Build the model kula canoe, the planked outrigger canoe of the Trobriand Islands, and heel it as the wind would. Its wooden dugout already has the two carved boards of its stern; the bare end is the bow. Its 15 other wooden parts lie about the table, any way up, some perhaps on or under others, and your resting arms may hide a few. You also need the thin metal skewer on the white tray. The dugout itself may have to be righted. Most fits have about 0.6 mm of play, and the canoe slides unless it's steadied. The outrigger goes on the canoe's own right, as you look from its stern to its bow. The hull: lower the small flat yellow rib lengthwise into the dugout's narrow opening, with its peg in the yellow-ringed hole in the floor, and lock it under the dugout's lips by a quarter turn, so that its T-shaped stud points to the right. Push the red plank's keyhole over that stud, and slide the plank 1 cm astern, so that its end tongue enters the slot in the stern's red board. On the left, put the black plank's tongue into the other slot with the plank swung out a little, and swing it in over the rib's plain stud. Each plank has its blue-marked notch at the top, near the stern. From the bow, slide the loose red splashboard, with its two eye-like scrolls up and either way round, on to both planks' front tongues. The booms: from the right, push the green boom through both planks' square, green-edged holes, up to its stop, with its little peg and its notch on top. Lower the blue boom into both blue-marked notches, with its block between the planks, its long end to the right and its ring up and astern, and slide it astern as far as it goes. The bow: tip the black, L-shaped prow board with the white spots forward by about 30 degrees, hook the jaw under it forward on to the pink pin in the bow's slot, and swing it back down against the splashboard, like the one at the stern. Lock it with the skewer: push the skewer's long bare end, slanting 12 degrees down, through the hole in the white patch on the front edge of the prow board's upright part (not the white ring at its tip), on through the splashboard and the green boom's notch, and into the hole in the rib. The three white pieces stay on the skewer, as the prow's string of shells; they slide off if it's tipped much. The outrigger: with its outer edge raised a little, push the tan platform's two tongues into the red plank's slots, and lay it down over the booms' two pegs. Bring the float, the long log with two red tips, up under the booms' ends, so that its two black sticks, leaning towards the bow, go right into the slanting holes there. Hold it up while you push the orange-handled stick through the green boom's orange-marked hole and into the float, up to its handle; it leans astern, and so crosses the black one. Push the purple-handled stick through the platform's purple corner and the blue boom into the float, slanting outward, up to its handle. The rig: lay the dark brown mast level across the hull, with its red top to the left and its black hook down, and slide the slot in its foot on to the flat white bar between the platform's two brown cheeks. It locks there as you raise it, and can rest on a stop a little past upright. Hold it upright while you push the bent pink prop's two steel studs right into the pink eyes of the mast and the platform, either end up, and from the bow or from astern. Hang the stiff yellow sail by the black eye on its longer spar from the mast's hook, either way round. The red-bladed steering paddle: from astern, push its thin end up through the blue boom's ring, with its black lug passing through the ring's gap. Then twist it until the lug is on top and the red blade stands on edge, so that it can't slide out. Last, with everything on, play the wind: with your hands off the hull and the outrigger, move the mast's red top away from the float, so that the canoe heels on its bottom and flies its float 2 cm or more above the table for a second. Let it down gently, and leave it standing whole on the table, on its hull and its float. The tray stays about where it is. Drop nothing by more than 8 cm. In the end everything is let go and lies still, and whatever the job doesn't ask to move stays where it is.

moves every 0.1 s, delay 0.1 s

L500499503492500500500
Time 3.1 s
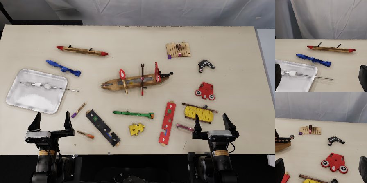C569 R577688291504523597599490499098 L425683296500512599600504500098

L499498506484500499500
L499496510478500499500
L499496513477499499500
L499499515476499499500
L499501517476499499500
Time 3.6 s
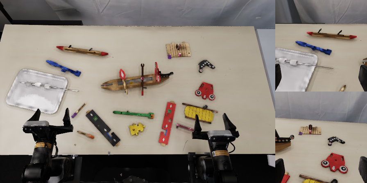C569 R577688291504523597599490499098 L425682300500535593600503499098

L499504519475499499500
L499505520475499499500
L508501525478501497490
L518496529482503495490
L520494525487503494495
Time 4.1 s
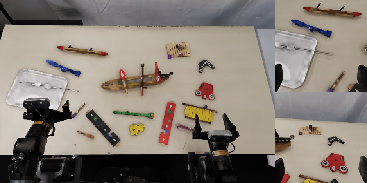C569 R577688291504523597599490499098 L426684309502564576600500498091

L525495524489502494487
L530496524489502494487
L534496526489502494494
L523497519492501497500
L525499517493501498488
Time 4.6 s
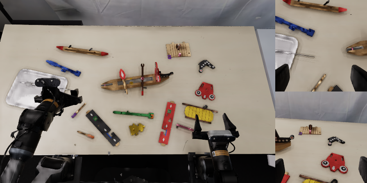C569 R577688291504523597599490499098 L437682319511575565599492493076

L530501518492501498488
L536501521491501497494
L526501516493501498500
L527503514493500499489
L532505513493500500489
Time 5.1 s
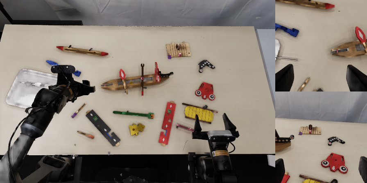C569 R577688291504523597599490499098 L449683327514581556599488492062

L539506515492500499495
L527505511494500500500
L528507509494500500490
L532509509494500501490
L539511510493500501495
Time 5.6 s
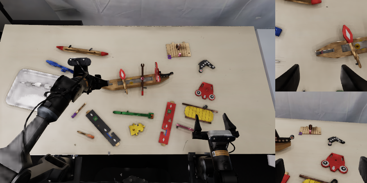C569 R577688291504523597599490499098 L462685331516586549599487491048

L528508507495499501500
L528509505496499502490
L532511504496499502490
L539513504495499503495
L528510502496499502500
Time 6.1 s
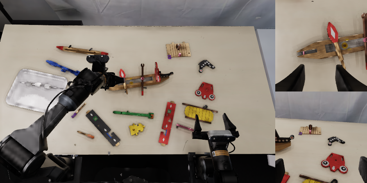C569 R577688291504523597599490499098 L476690334515589543599488492037

L528511500496499502494
L531513499496499503494
L538516498496499503500
L528513498497499503500
L527513496498499503500
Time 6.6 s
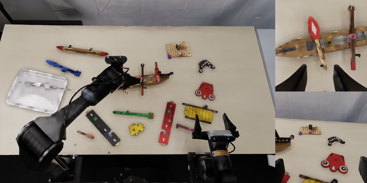C569 R577688291504523597599490499098 L490695334512592538599490492031

L530515495498498503500
L534517494498498503500
L526514494498499503500
L521512494498499503500
L517510494499499503500
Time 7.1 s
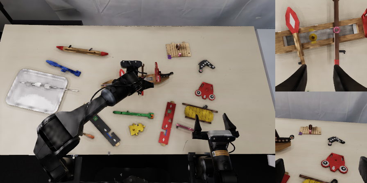C569 R577688291504523597599490499098 L502701332509593535599493493031

L516510494499499503500
L514509495
L512508496
L509506497
L508505498
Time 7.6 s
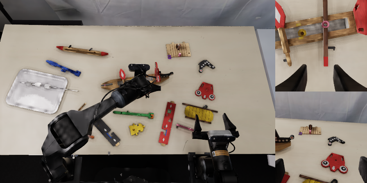C569 R577688291504523597599490499098 L509705330508594534600494493031

L507505498500498502500
L507505498
L507505497
L505503498
L502502499
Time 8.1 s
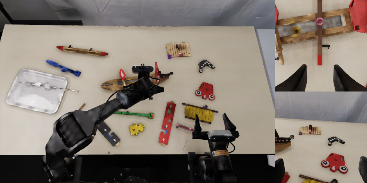C569 R577688291504523597599490499098 L512707329507594534600495494031

hold
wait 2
L499512499
L498523498501500502500
L498532501
L499536506
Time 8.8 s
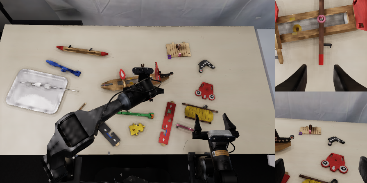C569 R577688291504523597599490499098 L511710328504594534600497495031

L501525506
L501520507
L500518508
L499516508
L498514507
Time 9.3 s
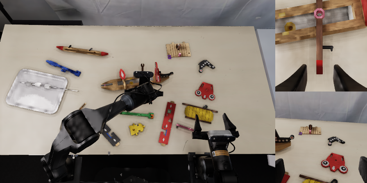C569 R577688291504523597599490499098 L512720329504594535600498493031

L498509505
L498506503
L498504502
L498503502
L498503502
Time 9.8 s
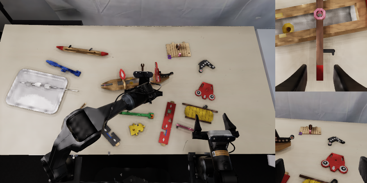C569 R577688291504523597599490499098 L511722330504594535600498494031

L498503502
L498503502500499500469
L499502501500499501469
L500501500500500501484
L500500500500500500493
L500500499500500500493
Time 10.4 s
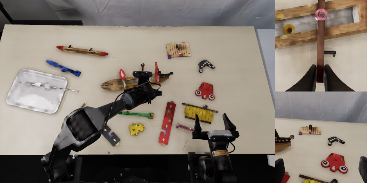C569 R577688291504523597599490499098 L511722331504594535600498494008

L500501499500500500493
L500488500
L500476499
L500478499
L500482499
L501488498
L502492498
L502492498
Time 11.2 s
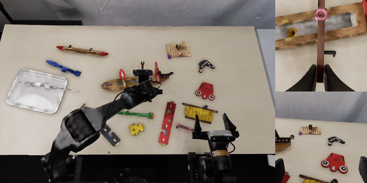C569 R577688291504523597599490499098 L511719332503593536600498494008

L502492498
L502493499
L501495499
L500497500
L500499500
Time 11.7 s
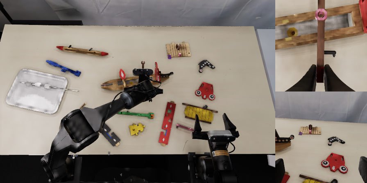C569 R577688291504523597599490499098 L511717331505593535600497494008

hold
hold
R500496504493500500500 L488498509498505501493
R500491507487500500500 L476496517497510501493
R500488508486500500500 L473496520497511501493
R500487512485500500500 L469496520497513500493
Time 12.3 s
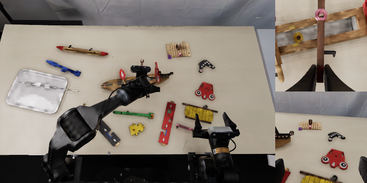C569 R577687292504532595599490499098 L507715334505594533599498489008

R500490516483500500500 L469496521498514499493
R501492515485500500500 L474497518499514499493
R501494519484500500500 L473496519500513498493
R500496522482500500500 L470494519501514498493
R500496521484500501500 L474495517501513498493
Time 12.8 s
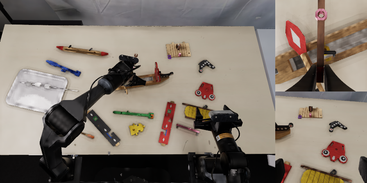C569 R577683298504553585599490502098 L495713343511595528596497471008

R499496518489497497495 L470496517502513498493
R497497516492492492495 L467498517503514498493
R496497513495491491500 L471499515503513499493
R494496512497490489500 L469506513503512500493
R493496511498489489500 L467512510502512500493
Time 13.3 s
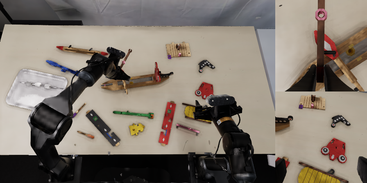C569 R576682305502564577598483511094 L481710349518595526589495455008

R494496511498489488500 L468515508501511500493
R494496511498488488492 L466518507500511500493
R493495511498487487492 L464519505500510501493
R493496511499487487500 L464521504500510501493
R492497511499487487495 L464523502500510501493
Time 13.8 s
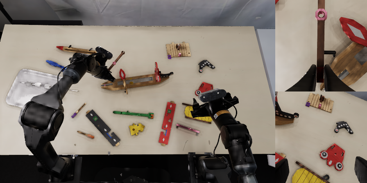C569 R573681309500566575591470527086 L468715352522595522581495441008

R492497512499487487495 L463524501501510500493
R492496512499488488500 L464525499501509500493
R491495512499488488495 L463525497501509500493
R491496512499487488495 L463524496501509501493
R491497511499488488500 L464523496502508501493
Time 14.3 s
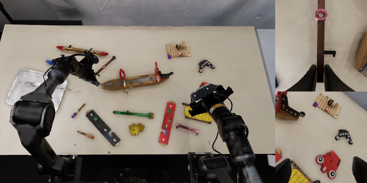C569 R569681314498568573579456543079 L453722351525595520571496430008

R489498513499486486495 L477517497501505500493
R487498514499484485500 L489512498
R485499515500482483494 L497508499
R484499516500481482500 L500508499
R484500516500481483494 L500508498
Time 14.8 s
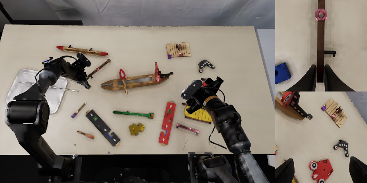C569 R564681319496571570557444560071 L445725351526594520567497426008

R483498516500481483495 L500507498
R482499516500481483493 L500504499
R481500516501481483495
R480501515501481483494
R480502514501481483495
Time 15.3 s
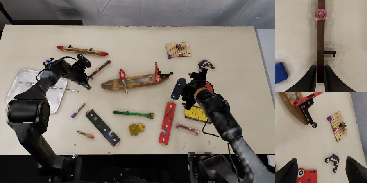C569 R556682325493573568524435572061 L445727350526594519567496426008

R479501514501481483494
R478502514501481483495
R478503513501481483494
R478504513501481483495
R477504512501481484494
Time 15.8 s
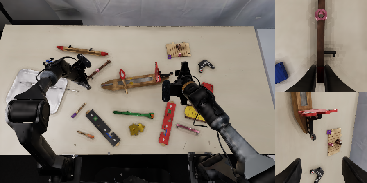C569 R547683330490574566488433573052 L445727350526594520567496426008

R476504512502480484495
R476505510502480484494
R475506510502480483495
R474506510503481484494
R474506510503481484495
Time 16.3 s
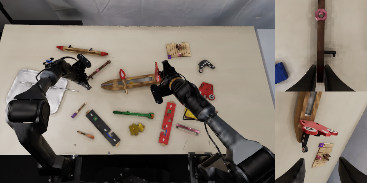C569 R536686335488576564454438564042 L445727350526594519567496426008

R474507508503481484494
R473507508503480484495
R473508507503480484494
R472508506503480484495
R472509505503481484494
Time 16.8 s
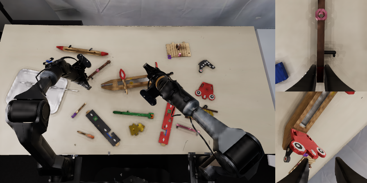C569 R524690337486576563426449545033 L445727350526594519567496426008

R472509504503481484500
R472510503504481484500
R472510503504480484500
R472511502504480484500
R471511501504480484500
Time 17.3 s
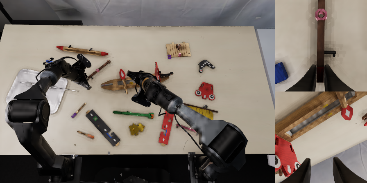C569 R511696338484577561408466519028 L445727350526594519567496426008

R471512500505480484500
R471513499505480484500
R471515498505481484500
R473515498505482485500
R481511499504487489500
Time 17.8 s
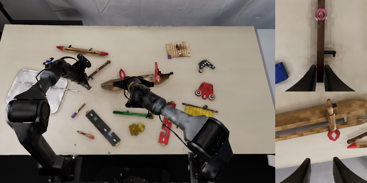C569 R498702337482578560402485490028 L445727350526594519567496426008

R489512500503492493500
R494513502502495495500
R494513502502496497500
R494512501502497498500
R495510500501497499500
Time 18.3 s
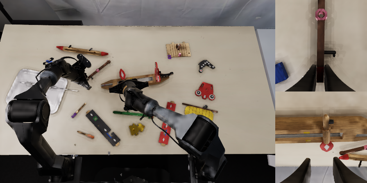C569 R494708336483578561402495478028 L445727350526594519567496426008

R496510499
R497510499501498499500
R497510500
R497510500501498498500
R498508500
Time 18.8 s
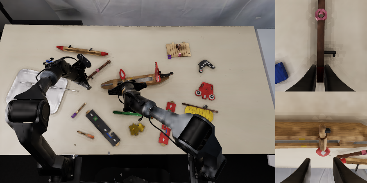C569 R492712336482577561403497476028 L445727350526594520567496426008

R499505499
R499503500
R500502500
hold
hold
L500503500
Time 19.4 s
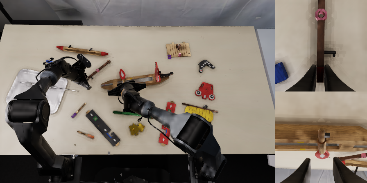C569 R492713336482577561403498474028 L445727350526594520567496426008

L500506500
L500509499500500499493
L500509499
L500509498
L500510497
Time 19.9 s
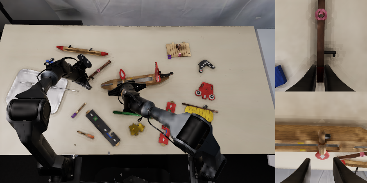C569 R492713336482577561403498474028 L446729351527594520567496426008

L500508497
L499505497
L499503497
L500503497
L500503497
L499503497
L499502497
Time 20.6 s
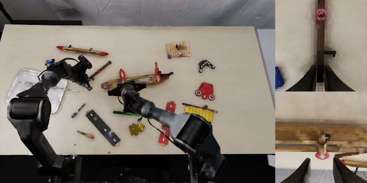C569 R492713336482577561403498474028 L446731351527594520567496426008

L500501498
L500501498
L500501498
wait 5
R499507507500500501500
R497515515
R498512514
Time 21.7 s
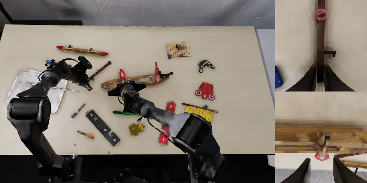C569 R492715336482577561404498474028 L446731351527594520567496426008

R498509516
R497507516
R497505515
R498504512
R499502509
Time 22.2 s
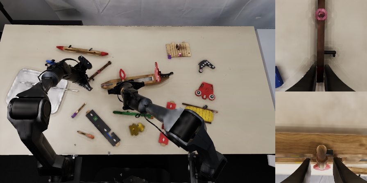C569 R491720340482577561404498473028 L446731351527594520567496426008

R500501507
R501501505
R502500504
R502500504
R502500504
R501499503500501501472
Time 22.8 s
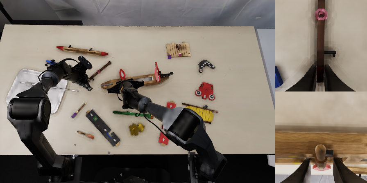C569 R490721342481577561404497474028 L446731351527594520567496426008

R501499502500500501472
R500498501500500501487
R500499501500500501490
R500499500500500501490
R500499500500500501490
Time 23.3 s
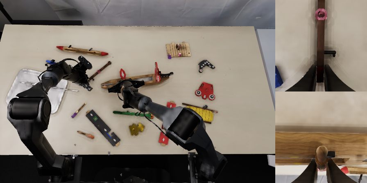C569 R491721342481577561403497474011 L446731351527594520567496426008

R500487500
R500475499
R500477499
R500482500
R501490501
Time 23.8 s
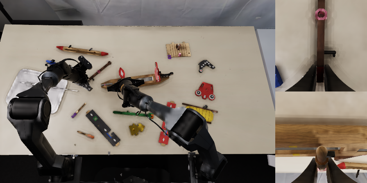C569 R490717342479577560404495473011 L446731350527594520567496426008

R502494501
R502494501
R502494501
R501494500
R500495500
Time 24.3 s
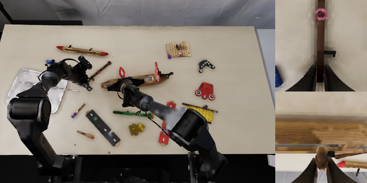C569 R490716342480577560404496473011 L446731350527594520567496426008

R500498500
hold
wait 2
R508491509500506504490 L500500500500500499514
R516482518500511507490 L500500500500500499513
R518480521500513508490 L500500501500500500509
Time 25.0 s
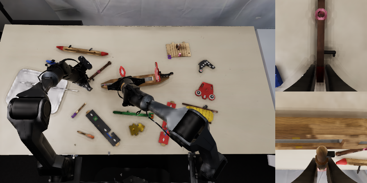C569 R491714344480577561403494476011 L446731350527594520567496426015

R524476525501516510490 L506487500501502499505
R528473527501518512490 L511475500501505498505
R530472527502519513490 L522470501502510497512
R530472525502518513490 L532470505503513497510
R525478519501515511490 L533476505504512497505
